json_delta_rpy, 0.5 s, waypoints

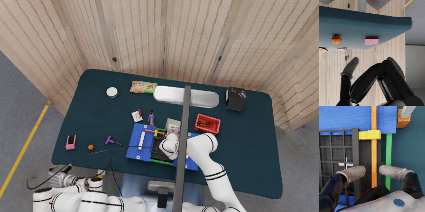R 420 6 110, -15 24 -96, 98 -8 -17, 21, tips 14 96 116, 4 119 150, -8 77 94, -25 82 78, -43 75 77. L 172 550 88, 88 20 -43, -22 98 0, 59, tips 24 87 128, 44 136 145, 34 76 79, 51 74 70, 61 80 51. Camera 14 26 1205, 46 3 -89, 10 -99 2

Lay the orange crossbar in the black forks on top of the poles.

{"right": {"position": {"x": -2.9, "y": 1.5, "z": -31.9}, "rotation": {"roll": 0.0, "pitch": 0.1, "yaw": 0.0}, "grip": 0.20, "thumb": {"thumb_x": 0.0, "thumb_y": 0.1, "thumb_z": -0.2}, "index": {"index_x": 0.0, "index_y": -0.2, "index_z": 0.0}}, "left": {"position": {"x": 0.2, "y": -0.1, "z": -0.1}, "grip": 0.65, "thumb": {"thumb_x": -0.1, "thumb_y": 0.2, "thumb_z": -0.2}, "index": {"index_x": 0.0, "index_y": -0.6, "index_z": 0.0}}}
